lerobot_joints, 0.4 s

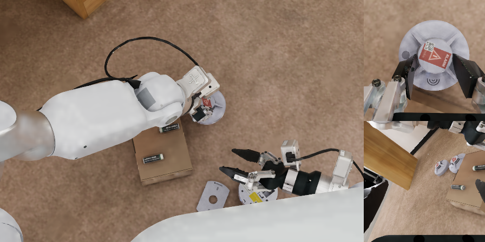R joints -72 39 -10 90 74 8 -40, 301 -88 237, 50 84 -18, 48 -45 -76, 97. L joints -3 -74 83 -70 -69 26 -3, 476 -81 100, 20 -38 -90, -92 -40 -4, 46. Camera 102 37 1192, 30 -5 -95, -16 -99 0
{"right_j1.pos": -72.0, "right_j2.pos": 38.7, "right_j3.pos": -10.4, "right_j4.pos": 89.8, "right_j5.pos": 73.6, "right_j6.pos": 7.6, "right_j7.pos": -40.5, "right_grip.pos": 99, "left_j1.pos": -3.1, "left_j2.pos": -73.7, "left_j3.pos": 82.6, "left_j4.pos": -69.6, "left_j5.pos": -68.9, "left_j6.pos": 25.9, "left_j7.pos": -2.8, "left_grip.pos": 47}

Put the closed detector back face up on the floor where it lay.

{"right_j1.pos": -72.7, "right_j2.pos": 39.3, "right_j3.pos": -8.8, "right_j4.pos": 90.0, "right_j5.pos": 45.3, "right_j6.pos": 26.3, "right_j7.pos": -33.3, "right_grip.pos": 100, "left_j1.pos": -1.7, "left_j2.pos": -83.9, "left_j3.pos": 86.6, "left_j4.pos": -50.9, "left_j5.pos": -66.0, "left_j6.pos": 24.3, "left_j7.pos": 11.3, "left_grip.pos": 1}
